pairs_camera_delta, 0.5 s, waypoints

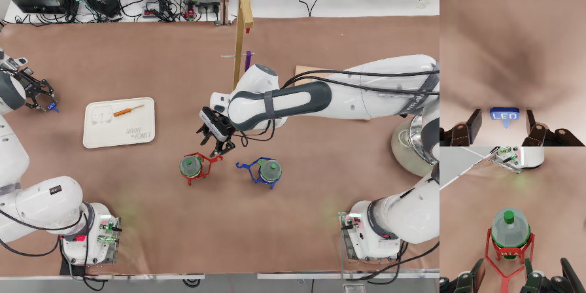R -41 8 927, -49 63 61, -60 -75 29, 50. L -769 -188 1185, 48 65 59, 64 -72 27, 56. Camera 1045, -1 -36 -93

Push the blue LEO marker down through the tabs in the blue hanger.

R: position x=-3 y=-1 z=+2 rotation rx=-0.1 ry=-0.1 rz=+0.1 grip=-1 | L: position x=-1 y=-1 z=-2 rotation rx=+0.1 ry=+0.0 rz=-0.1 grip=+1
